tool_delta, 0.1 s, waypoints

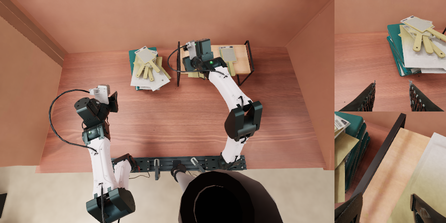R 96 691 512, -31 71 63, 90 2 43, 52. L -276 656 306, 10 44 89, 99 -1 -11, 39. Camera 900, -2 95 31, 100 2 0

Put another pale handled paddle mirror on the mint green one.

R540378518510508489498 L499500500500500501501
